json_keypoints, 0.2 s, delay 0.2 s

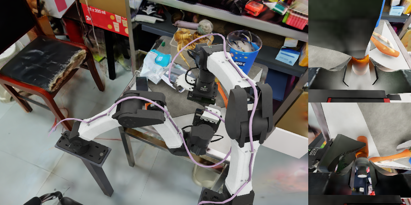R 316 -109 107, -2 0 -100, 99 14 -2, 37. L 313 -118 55, 100 5 0, 5 -100 0, 44. Camera -251 -122 854, 53 23 -81, 39 -92 0
{"right": {"points": [318.5, -109.2, 227.0, 287.6, -113.1, 107.7, 343.9, -105.2, 106.4]}, "left": {"points": [193.0, -124.1, 56.0, 314.5, -150.3, 55.4, 311.3, -86.2, 55.6]}}

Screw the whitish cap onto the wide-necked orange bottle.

{"right": {"points": [317.5, -109.9, 211.0, 290.9, -112.8, 91.4, 339.7, -106.1, 90.6]}, "left": {"points": [193.0, -124.1, 56.0, 313.4, -128.3, 55.4, 312.4, -108.3, 55.5]}}
